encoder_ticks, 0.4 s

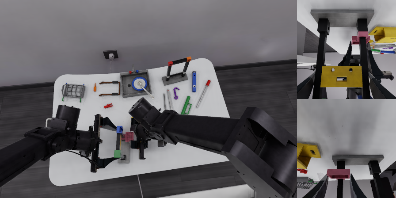R joints 45 118 63 -8 -16 144, 273 39 52, 6 51 -86, -99 12 0, 35. L joints -20 98 43 -16 48 -110, 241 78 115, -8 -76 -64, 99 -11 0, 82. Camera 135 -7 743, 37 -5 -93, -13 -99 0
2557,3385,2763,1954,1861,3690,35,1825,3162,2537,1862,2590,794,82

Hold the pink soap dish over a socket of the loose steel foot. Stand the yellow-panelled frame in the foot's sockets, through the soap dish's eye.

2557,3385,2763,1955,1861,3690,0,1826,3188,2527,1898,2589,795,41
